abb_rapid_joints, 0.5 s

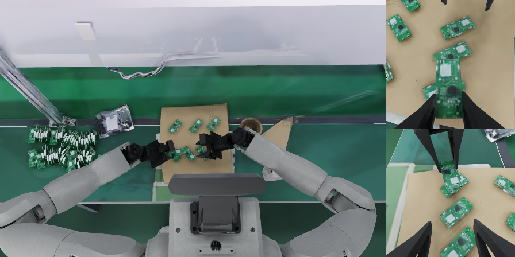R joints -30 -45 63 103 -23 -21 42, 438 26 99, -4 78 -62, 100 4 -1, 51. L joints 29 64 -68 -112 30 22 24, 425 152 70, 22 -62 -75, -96 -28 -5, 31. Camera 32 43 1345, 37 1 -93, 1 -100 0
T_ROB_R: MoveAbsJ [-30.4,-44.5,63.0,103.3,-22.6,-21.0,41.9], vmax, fine, tool0;
T_ROB_R: g_MoveTo 51.2;
T_ROB_L: MoveAbsJ [28.9,64.4,-67.6,-111.9,30.3,22.3,24.1], vmax, fine, tool0;
T_ROB_L: g_MoveTo 31.4;

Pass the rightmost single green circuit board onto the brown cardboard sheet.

T_ROB_R: MoveAbsJ [-31.3,-42.5,64.1,101.6,-21.3,-20.1,42.4], vmax, fine, tool0;
T_ROB_R: g_MoveTo 52.4;
T_ROB_L: MoveAbsJ [32.9,61.3,-69.1,-109.4,25.8,20.8,31.9], vmax, fine, tool0;
T_ROB_L: g_MoveTo 18.0;
